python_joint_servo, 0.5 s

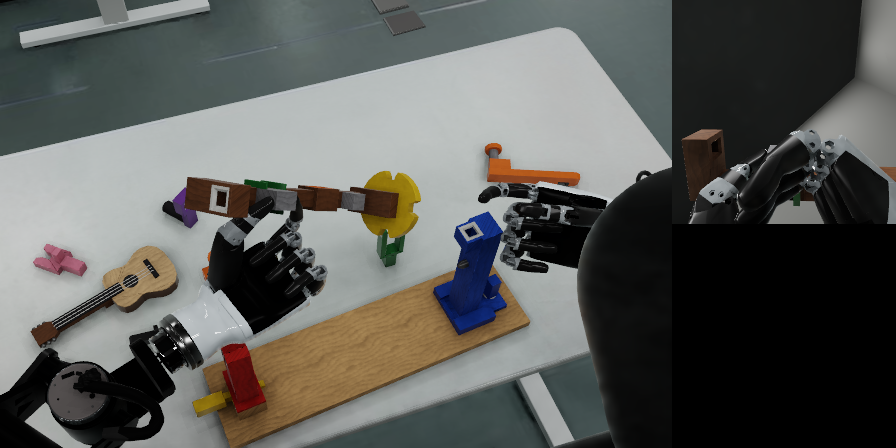R joints 35 -65 30 117 12 5 6, 344 -88 311, 21 71 67, 77 31 -57, 44, tips -47 117 180, -50 181 196, -52 124 145, -72 130 134, -91 136 124. L joints -52 50 -8 -96 -69 -33 20, 397 117 314, 58 -34 74, 33 -73 -60, 27, tips 51 112 185, 55 176 196, 55 125 144, 76 130 135, 96 133 126. Camera -14 172 858, 56 -15 -82, -26 -97 0
right.servo_j([0.619, -1.130, 0.519, 2.039, 0.209, 0.094, 0.107])
right.gripper.move(0.044)
right.move_thumb(-0.047, 0.117, 0.180)
right.move_index(-0.050, 0.181, 0.196)
right.move_middle(-0.052, 0.124, 0.145)
right.move_ring(-0.072, 0.130, 0.134)
right.move_little(-0.091, 0.136, 0.124)
left.servo_j([-0.904, 0.877, -0.134, -1.669, -1.204, -0.570, 0.346])
left.gripper.move(0.027)
left.move_thumb(0.051, 0.112, 0.185)
left.move_index(0.055, 0.176, 0.196)
left.move_middle(0.055, 0.125, 0.144)
left.move_ring(0.076, 0.130, 0.135)
left.move_little(0.096, 0.133, 0.126)

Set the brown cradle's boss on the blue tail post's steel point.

right.servo_j([0.621, -0.991, 0.499, 2.013, 0.248, 0.092, 0.105])
right.gripper.move(0.041)
left.gripper.move(0.000)
left.move_thumb(0.051, 0.111, 0.185)
